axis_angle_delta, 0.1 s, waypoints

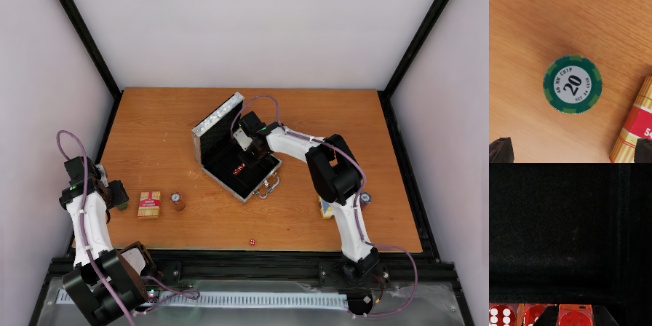R 391 8 34, 24 29 -93, 76 -65 -1, 14. L 194 419 117, 36 19 -91, 48 -88 1, 58. Camera -175 4 934, 52 1 -85, 1 -100 -1

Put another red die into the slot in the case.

right position: -0.9 0.6 0.0; rotation: -0.80 0.57 -0.20 0.5; gripper: 0.0
left position: -0.1 0.0 -0.1; rotation: -0.07 0.87 0.48 0.5; gripper: 5.9
